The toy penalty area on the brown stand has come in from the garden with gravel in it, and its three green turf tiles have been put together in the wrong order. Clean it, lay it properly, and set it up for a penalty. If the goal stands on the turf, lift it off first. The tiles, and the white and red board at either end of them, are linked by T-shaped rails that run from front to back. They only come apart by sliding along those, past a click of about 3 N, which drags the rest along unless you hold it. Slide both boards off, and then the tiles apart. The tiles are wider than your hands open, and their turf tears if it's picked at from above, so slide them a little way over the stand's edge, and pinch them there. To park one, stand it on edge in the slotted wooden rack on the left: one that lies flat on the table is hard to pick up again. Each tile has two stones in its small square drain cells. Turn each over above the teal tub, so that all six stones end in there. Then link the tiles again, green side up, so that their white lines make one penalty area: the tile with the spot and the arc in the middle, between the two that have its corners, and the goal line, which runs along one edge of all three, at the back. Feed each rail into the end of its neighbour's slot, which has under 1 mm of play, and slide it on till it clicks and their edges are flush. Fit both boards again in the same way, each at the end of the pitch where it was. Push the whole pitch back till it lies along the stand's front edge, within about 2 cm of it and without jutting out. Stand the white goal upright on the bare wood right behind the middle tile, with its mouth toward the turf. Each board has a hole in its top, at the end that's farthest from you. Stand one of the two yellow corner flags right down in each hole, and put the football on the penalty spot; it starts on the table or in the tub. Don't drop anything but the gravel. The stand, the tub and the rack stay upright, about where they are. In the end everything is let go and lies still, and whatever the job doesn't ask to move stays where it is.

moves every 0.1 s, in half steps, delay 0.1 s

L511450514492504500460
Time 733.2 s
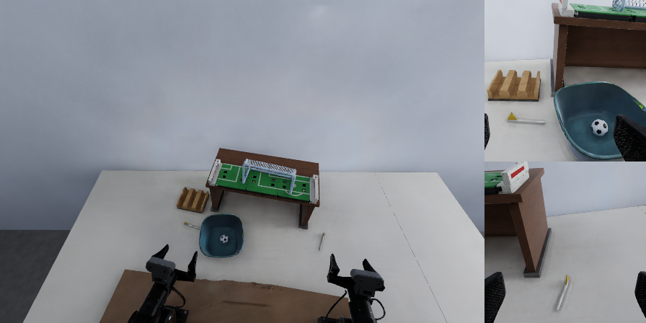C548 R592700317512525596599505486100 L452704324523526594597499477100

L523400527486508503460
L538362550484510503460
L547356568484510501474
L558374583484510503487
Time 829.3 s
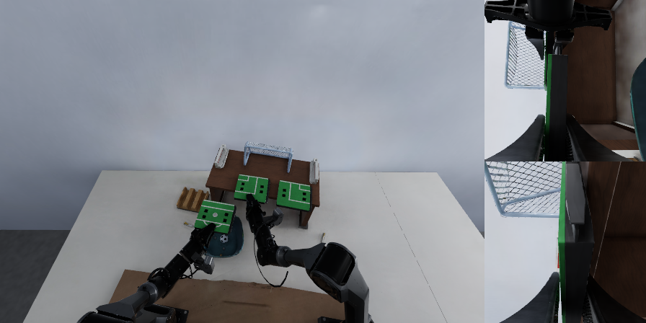C548 R510693373478501598501600499014 L478695345560502580500600498014

R514500497 L507486522506502500490
R510500498 L503486516506500500490
R508500498 L502486510
R508500498 L504488508
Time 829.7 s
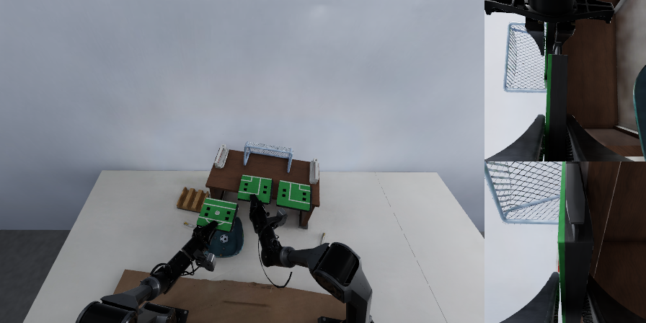C548 R511693373478501598501600499014 L479694346560502580500600498014

R508500498 L502488508
R508500498 L500488508
R508500500 L500488508
R506500500 L500488508
R506500500 L500488508
R506500500 L500488508
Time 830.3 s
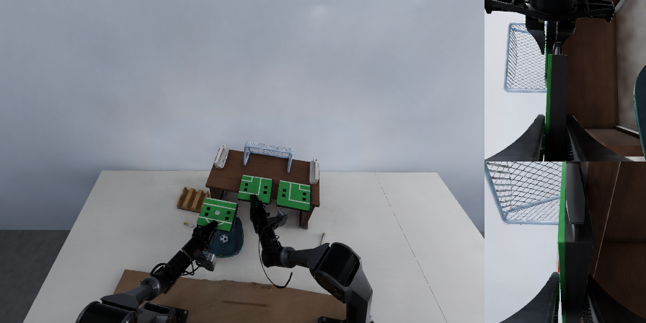C548 R511693373478501598501600499014 L479694347560501580500600499014

R504500500 L502492506
R504500500 L502494504
R504500500 L500496504
R504500500
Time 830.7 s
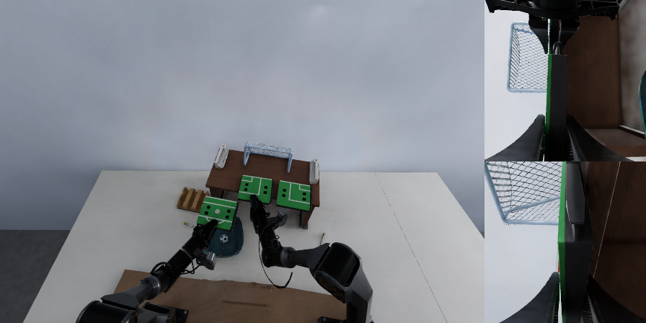C548 R511693373478501598501600499014 L479693347560500580499600500014

R504500500
R504500500
R504500500
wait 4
L498502490500498500490
L497502482500496500490
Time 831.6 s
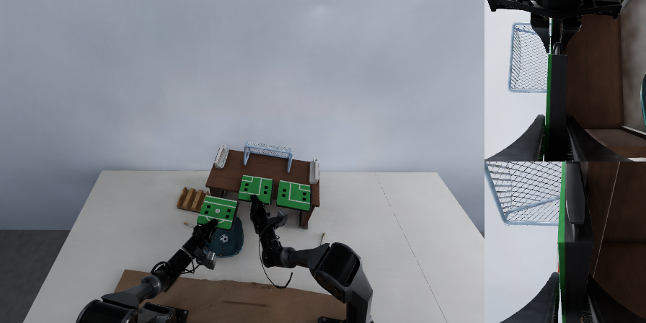C548 R512693373479501598501600499014 L479693348560500580500600501014

L497502476500494500490
L495506478
L495512486
L496512492
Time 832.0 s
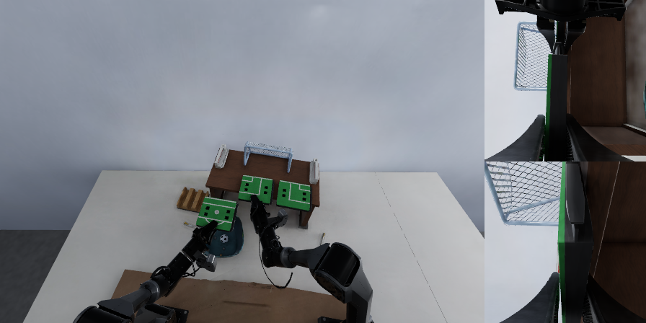C548 R512693373479501598501600499014 L479692345558498581501600502014

L500510498
L500510504
L500510510
L503508514
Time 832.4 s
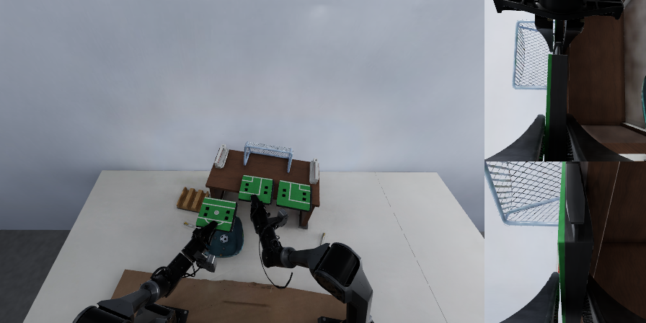C548 R512693373479501598501600499014 L479693346558499582500600501014

L502502510
L502500504
hold
hold
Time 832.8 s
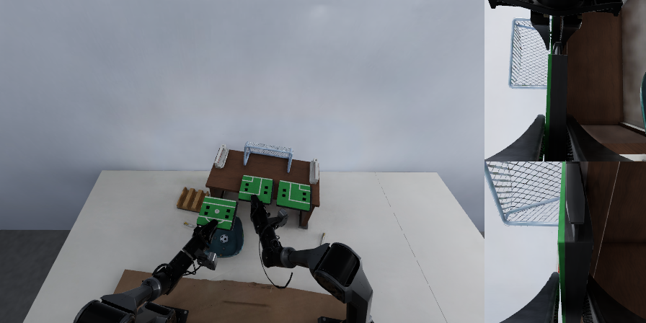C548 R512693373479501598501600499014 L479693347558500582500600500014

hold
hold
hold
hold
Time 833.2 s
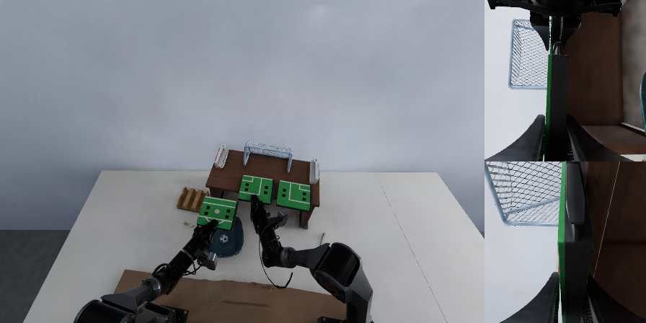C548 R512693373479501598501600499014 L479693347558500581500600501014

hold
hold
L500500506
L503500512
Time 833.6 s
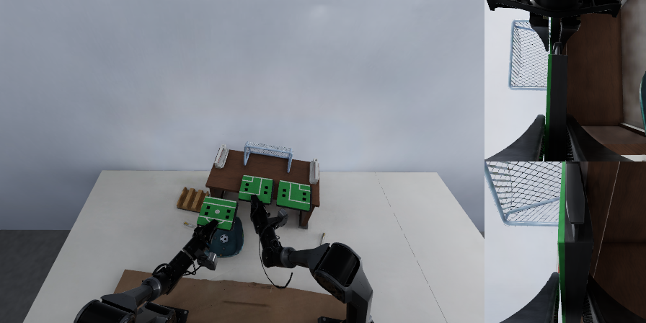C548 R512693373479501598501600499014 L479693347558500581499600501014

L503498514
L503498514
L503498516
L502500510
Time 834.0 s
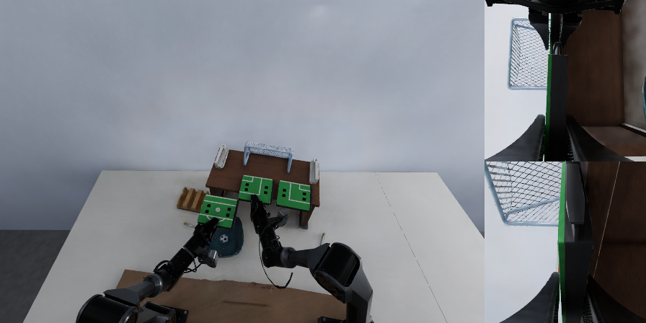C548 R512693373479501598501600499014 L479693349558500581499600500014

L502498510
L504498510
L509498512
L511500512
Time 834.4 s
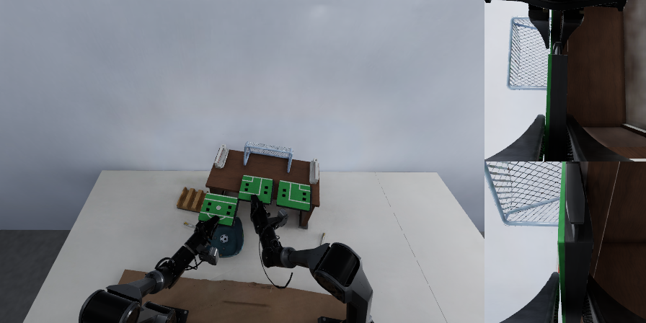C548 R512693373479501598501600499014 L480693351558500581500600501014

L509502514
L507500516
L505500512
L503500512
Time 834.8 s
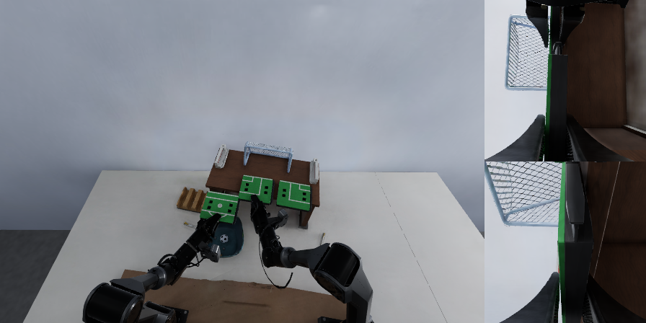C548 R512693373479501598501600499014 L481693354558500581500600500014

L501500514
L501500514
L501500514
L499500516
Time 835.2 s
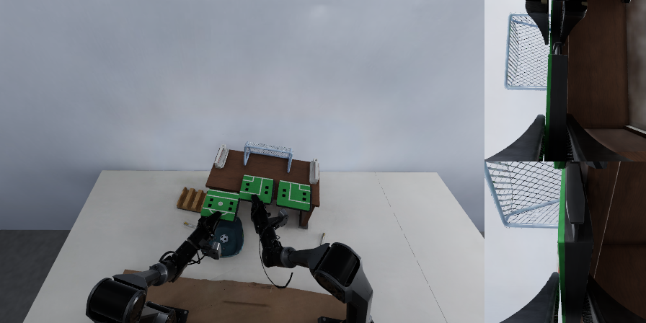C548 R512693373479501598501600499014 L481693356558500581499600501014

L499500514
L499502516
L499502516
L499502516
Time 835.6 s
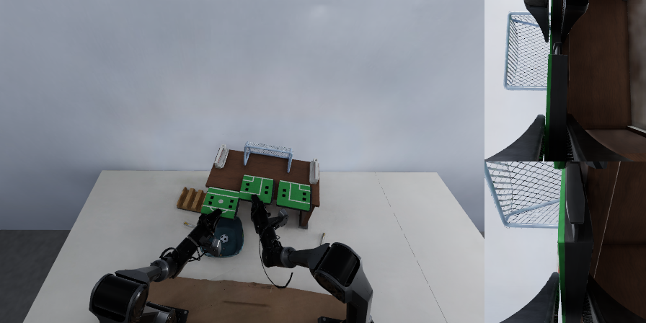C548 R512693373479501598501600499014 L481693358559500581499600501014

L499502516
L499502518
L499500518
L501502518
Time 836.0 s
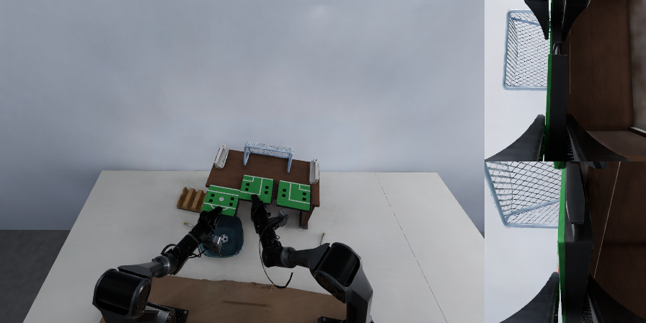C548 R512693373479501598501600499014 L482693361559499581499600501014

L501502518
L499502518
L499502518
L499502518
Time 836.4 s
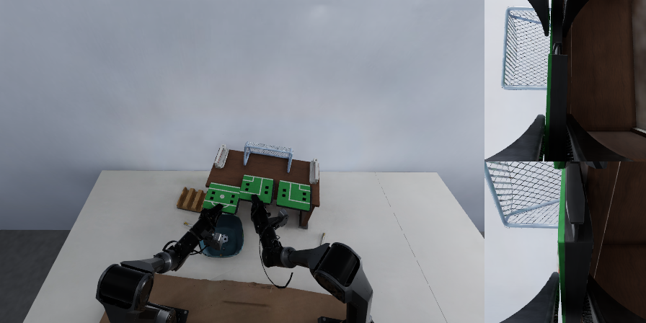C548 R512693373479501598501600499014 L482693364559499581499600501014

L499502518
L499502520
L501502520
L499502520
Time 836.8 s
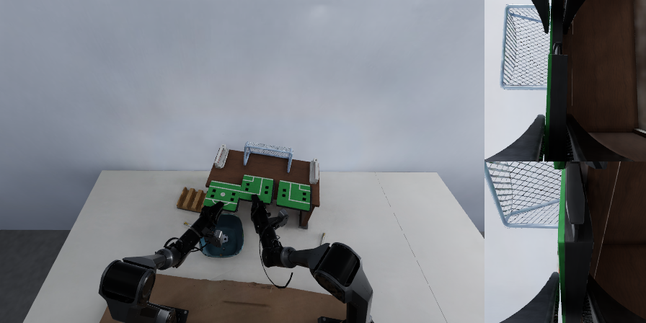C548 R512693373480501598501600499014 L483693366559499581500600501014

L499502520
L499502520
L499502520
L499502522
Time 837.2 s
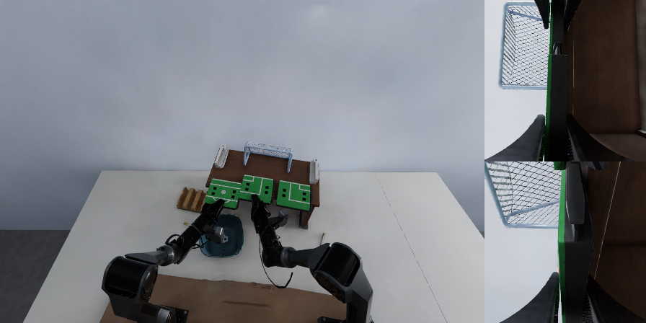C548 R512693373480501598501600499014 L483693369559499581500600501014

L499502522
L499502522
L499502520
L499502522
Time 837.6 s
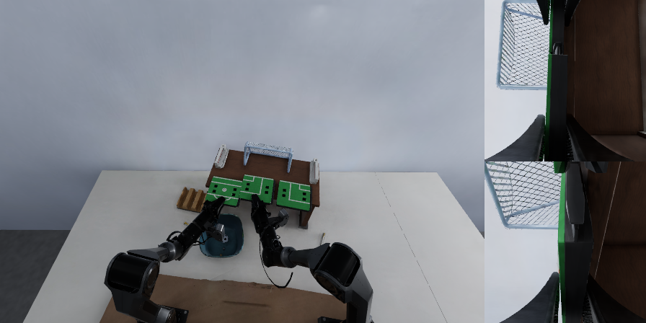C548 R513693373480501598501600499014 L484693372560499580500600501014

L497502522
L497502524
L497502524
L497500524
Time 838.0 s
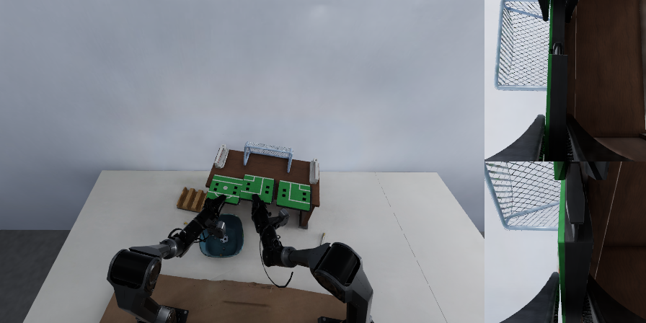C548 R513693373480501598501600499014 L485693374560499580500600501014

L495500524
L495500526
L495502524
L495502524
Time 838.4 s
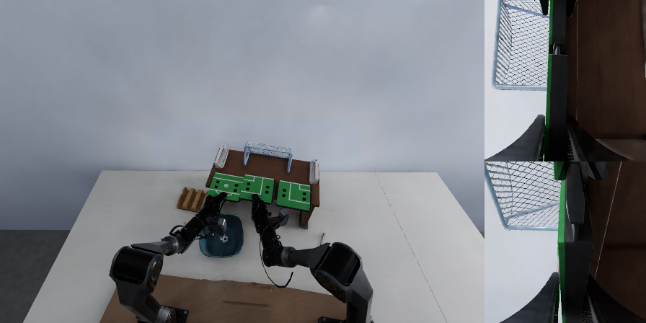C548 R513693373480501598501600499014 L486693377560499580500600501014

L495500524
L495500524
L495500518
L493502514
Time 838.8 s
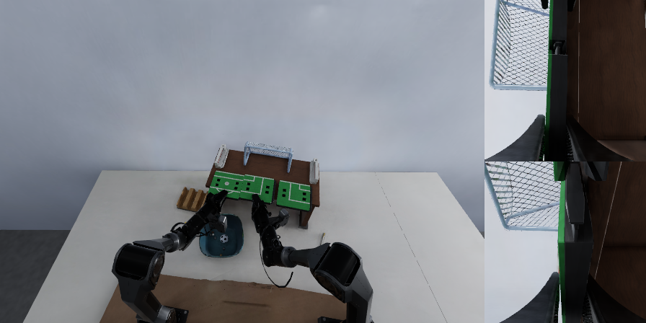C548 R513693373480501598501600499014 L486693379560499580500600501014

L492502510
L492502510
L492502508
L492502508
L492502508
L492502508
L492502508
L492502508
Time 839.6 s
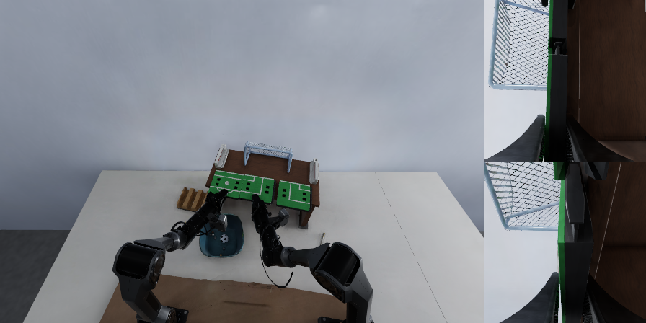C548 R513693373480501598501600499014 L486693380560499580500600501014

L494502504
L496502502
L496502502
L496502502
L496502502
L496502502
L496502502
L496502502
L496502502
L496502502
L496502502
L496502502
L496502502
L496502502
L496502502
L496502498
L496502496
L496502494
L496502492
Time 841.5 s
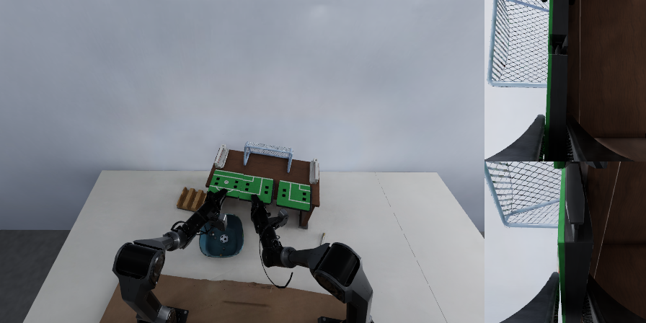C548 R512693373479501598501600499014 L485693380559500581500600501014

L496502490
L495502488
L497502486
L497502484
L497502484
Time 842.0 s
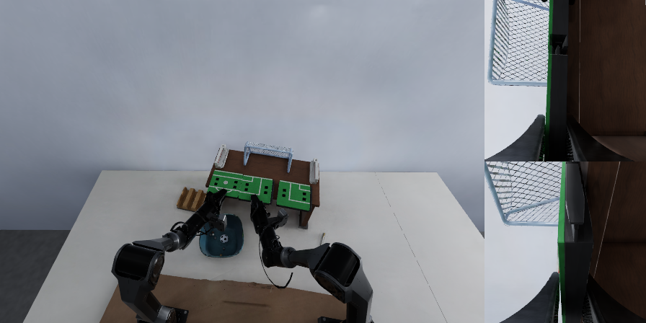C548 R511693373478501598501600499014 L485693380558500581500600500014

L499502482
R504500502 L501502484
R506500504 L501502486
R506500504 L501502486
